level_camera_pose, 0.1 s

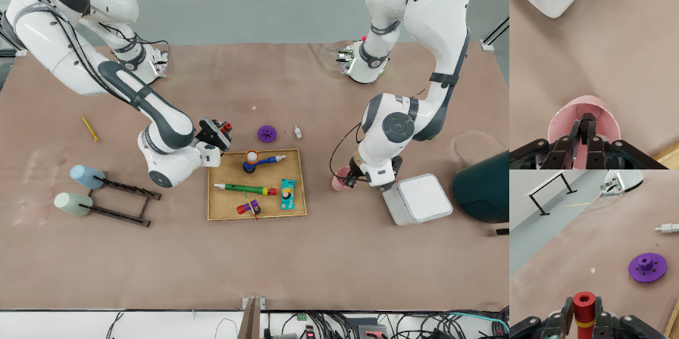R -121 795 458, 42 51 75, 63 43 -64, 24. L 323 824 266, 2 100 -1, -51 0 -86, 9. Camera 933, -2 94 34, 100 2 0
R470699365542551575563543436024 L581706317502600499449500414009

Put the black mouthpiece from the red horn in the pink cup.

R470699365542551575563543436000 L580709318500600499450499414000
